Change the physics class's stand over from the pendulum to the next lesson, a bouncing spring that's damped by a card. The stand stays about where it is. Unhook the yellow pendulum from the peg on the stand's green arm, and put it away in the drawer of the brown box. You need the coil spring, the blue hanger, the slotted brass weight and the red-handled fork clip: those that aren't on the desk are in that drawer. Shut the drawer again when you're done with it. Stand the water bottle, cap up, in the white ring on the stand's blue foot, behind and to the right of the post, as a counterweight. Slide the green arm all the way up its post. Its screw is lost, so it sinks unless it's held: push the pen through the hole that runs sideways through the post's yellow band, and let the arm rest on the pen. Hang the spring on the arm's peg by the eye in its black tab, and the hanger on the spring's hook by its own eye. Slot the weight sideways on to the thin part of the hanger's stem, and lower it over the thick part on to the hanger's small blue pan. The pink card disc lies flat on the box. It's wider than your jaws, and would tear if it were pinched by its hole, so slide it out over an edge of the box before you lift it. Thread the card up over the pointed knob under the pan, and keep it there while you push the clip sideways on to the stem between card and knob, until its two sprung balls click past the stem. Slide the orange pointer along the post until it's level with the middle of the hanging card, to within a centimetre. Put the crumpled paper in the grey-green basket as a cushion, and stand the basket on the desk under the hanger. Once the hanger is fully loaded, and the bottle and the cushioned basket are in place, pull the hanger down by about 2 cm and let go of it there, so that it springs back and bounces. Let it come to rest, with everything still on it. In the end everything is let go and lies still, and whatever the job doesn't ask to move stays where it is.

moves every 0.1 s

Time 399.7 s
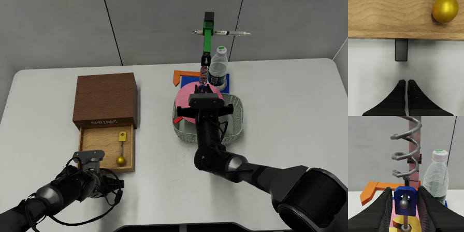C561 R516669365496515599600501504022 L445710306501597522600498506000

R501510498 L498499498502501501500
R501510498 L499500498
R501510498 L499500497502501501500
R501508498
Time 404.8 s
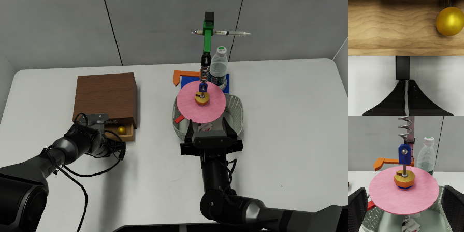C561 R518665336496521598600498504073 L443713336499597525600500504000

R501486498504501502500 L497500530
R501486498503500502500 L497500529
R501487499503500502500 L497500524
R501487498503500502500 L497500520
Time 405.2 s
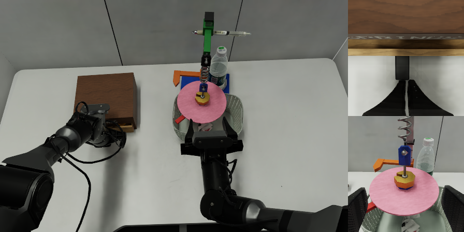C561 R518665336496520598600498504073 L443713344498597525600501504000

R501487499503500502500 L497500519
R500487499503500502500 L497500517
R500487499503500502500 L497500515
R501487499503500502500 L497500512
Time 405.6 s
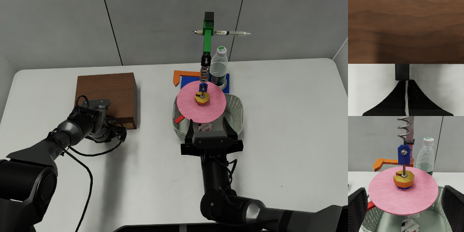C561 R518665336496520598600498504073 L442714347498597523600501504000

R500486499503500502500 L498499511
R500487499503500502500 L498498511
R500487499503500502500 L498498511
R500487499503500502500 L498495499
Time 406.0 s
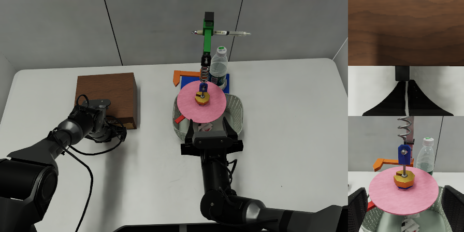C561 R518665336496520598600498504073 L442714347498598522600501504000

R500486499503500502500 L498491487
R500486499503500502500 L499482476
R500488499503500502500 L499476469
R500489499503500502500 L499475469
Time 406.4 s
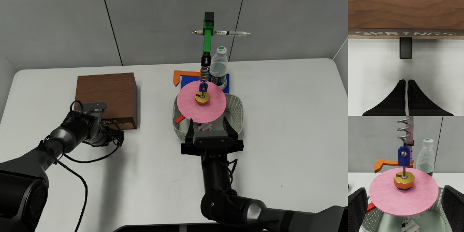C561 R518664336496520598600498504073 L442707342499597526600500505000

R500490499503500502500 L500476474
R500490499 L499480477497500501500
R500490499 L499483481497500501500
R500490499 L499487482496500501500
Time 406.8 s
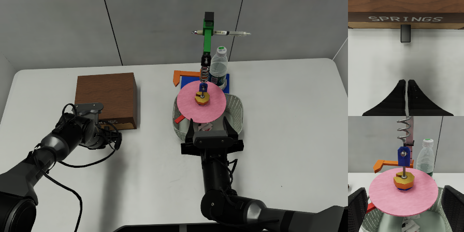C561 R518664336496520598600498504073 L442700337499596527600500505000

R500490499 L499490484497500501500
R500491499 L499493486497500501500
R500494499 L499494487497500501500
R500497500 L499495488497500500500
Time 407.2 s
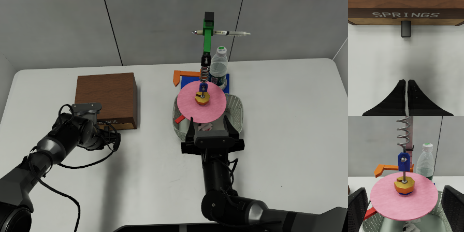C561 R518662336496518598600499504073 L442697335499596527600500505000

L499494487497500500500
L500494487497500500500
L500496489497500501500
L500499490497500501500
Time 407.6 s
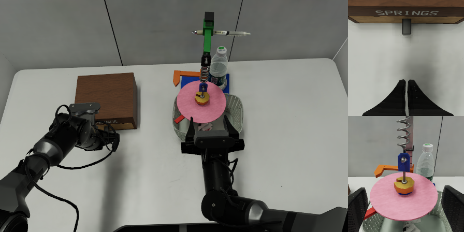C561 R518662336496518598600499504073 L442694334499596527600500505000

L500501491497500501500
L500501492497499500500
L499501493497500500500
L499501493497500500500
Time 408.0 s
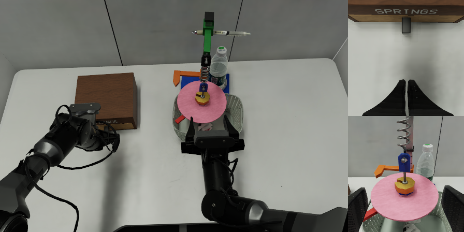C561 R518662336496517598600499504073 L442694333499596527600500505000

L499501493
L499501493
L499501493
L499501493
L499501493
L499501495
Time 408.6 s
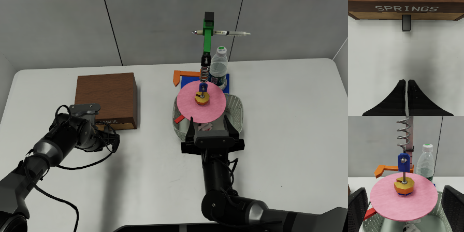C561 R518662336496517598600499504073 L442694332499597525600500505000

L499502496
L499501498
hold
hold
